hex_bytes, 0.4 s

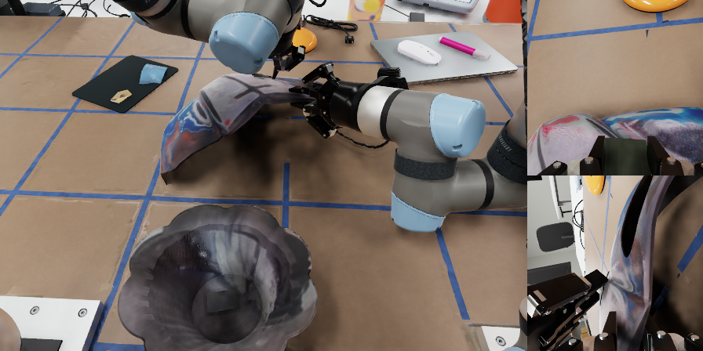R 61 394 572, -61 34 71, 13 93 -34, 22. L -1 392 660, -11 86 49, 99 16 -6, 38. Camera 481, -1 73 68, 100 1 0

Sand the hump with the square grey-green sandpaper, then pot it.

800800800800800800FF07B57797A777B8717CAFEF
